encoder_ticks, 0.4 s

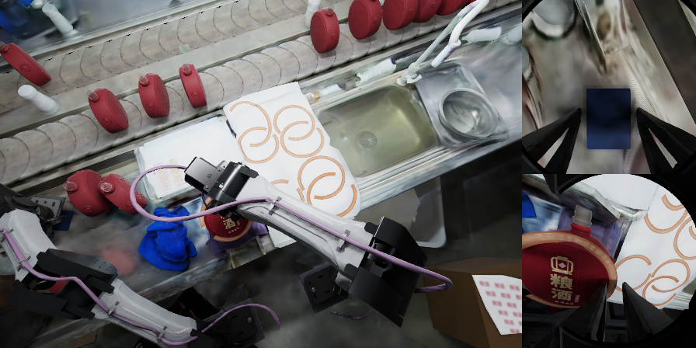R joints 35 99 77 -64 11 14, 283 -17 143, 15 -12 -98, 35 -92 17, 21. L joints 35 158 138 -48 -12 -26, 478 554 16, 19 38 -91, 89 -45 0, 74. Camera 151 -3 764, 27 -11 -96, -39 -92 0
2449,3177,2920,1315,2169,2207,21,2443,3841,3623,1497,1915,1749,74

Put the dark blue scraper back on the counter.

2463,3147,3035,1183,2170,2220,20,2445,3739,3608,1505,1918,1750,75
